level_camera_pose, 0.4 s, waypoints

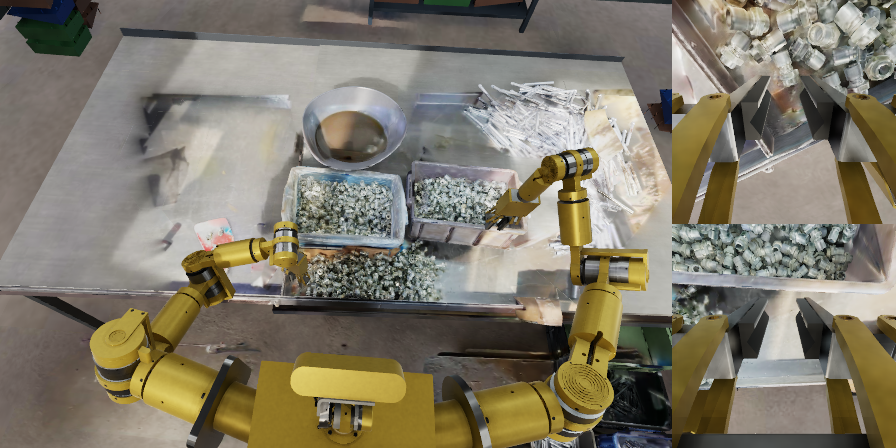R 516 1103 615, 2 99 14, 100 0 -8, 25. L -122 1281 494, 0 100 1, 84 0 -55, 26. Camera 1313, 1 87 49, 100 -1 0
R629776404502599514600500492025 L470820373500600501584500445026

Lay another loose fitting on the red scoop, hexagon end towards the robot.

R629776404502599514600500492026 L470823373500600500584500445026
